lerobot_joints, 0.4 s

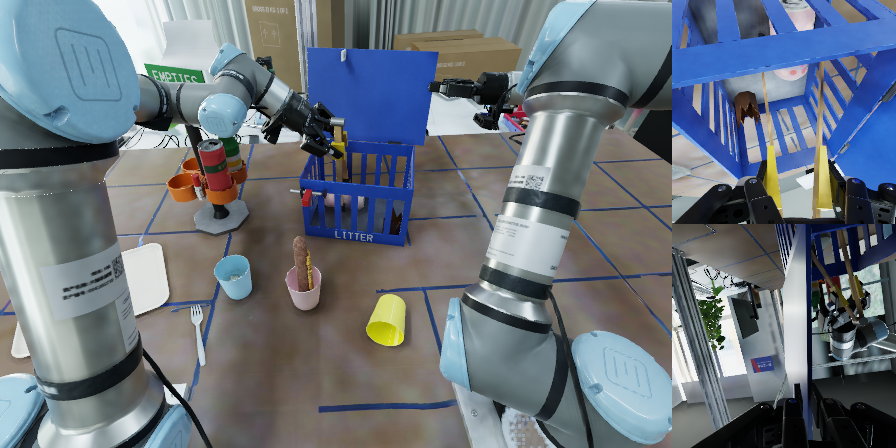R joints 61 -51 62 -8 -21 8, 675 -305 331, 15 99 2, -97 14 20, 13. L joints -101 -113 -95 -49 43 274, 576 -70 233, 0 -75 -66, 94 -23 27, 51. Camera -144 -25 651, 73 -3 -68, -6 -100 -2
{"right_j1.pos": 61.0, "right_j2.pos": -51.0, "right_j3.pos": 61.7, "right_j4.pos": -8.1, "right_j5.pos": -21.2, "right_j6.pos": 7.5, "right_grip.pos": 16, "left_j1.pos": -100.9, "left_j2.pos": -113.0, "left_j3.pos": -95.2, "left_j4.pos": -49.0, "left_j5.pos": 42.8, "left_j6.pos": 273.9, "left_grip.pos": 61}

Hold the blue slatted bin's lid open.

{"right_j1.pos": 61.0, "right_j2.pos": -51.0, "right_j3.pos": 61.7, "right_j4.pos": -8.1, "right_j5.pos": -21.2, "right_j6.pos": 7.5, "right_grip.pos": 15, "left_j1.pos": -100.8, "left_j2.pos": -113.7, "left_j3.pos": -95.5, "left_j4.pos": -48.2, "left_j5.pos": 42.8, "left_j6.pos": 273.9, "left_grip.pos": 60}
